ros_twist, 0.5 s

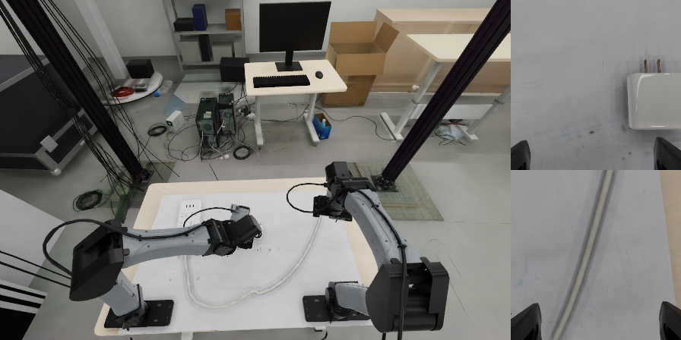R 262 -319 140, 25 -7 -97, -20 -98 2, 74. L 236 -3 76, 58 -11 -81, -24 -97 -4, 76. Camera -104 -65 803, 66 0 -75, -2 -100 -1

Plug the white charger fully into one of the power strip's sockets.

right_twist: {linear: {x: 0.001, y: -0.018, z: 0.005}, angular: {x: -0.02, y: -0.03, z: 0.01}}
right_gripper: {position: 0.075}
left_twist: {linear: {x: -0.005, y: -0.049, z: -0.019}, angular: {x: -0.01, y: -0.09, z: -0.03}}
left_gripper: {position: 0.075}
